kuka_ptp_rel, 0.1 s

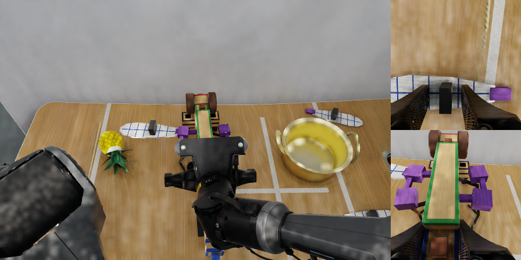R joints 56 82 -34 -74 40 112, 270 20 119, 77 5 -64, 7 -100 -1, 31. L joints 49 92 -39 -23 33 64, 201 345 21, 21 2 -98, 10 -99 0, 36. Camera -51 43 661, 60 0 -80, 0 -100 0

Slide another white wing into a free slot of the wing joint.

R: GRIP(18.5)
L: PTP_REL {A1 0.03, A2 0.05, A3 0.09, A4 -0.09, A5 -0.10, A6 0.10}
L: GRIP(35.5)
